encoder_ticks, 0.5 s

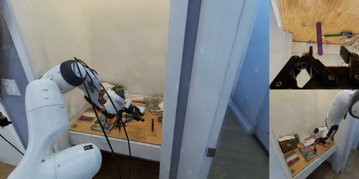R joints 62 41 -46 -115 -43 148 118, 646 99 126, 44 -61 -66, 81 58 1, 63. Camera -88 -355 764, 74 53 -42, 57 -82 -3
2756,2509,1527,739,1561,3737,3393,63

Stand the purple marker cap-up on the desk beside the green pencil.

2756,2501,1531,739,1564,3717,3385,62
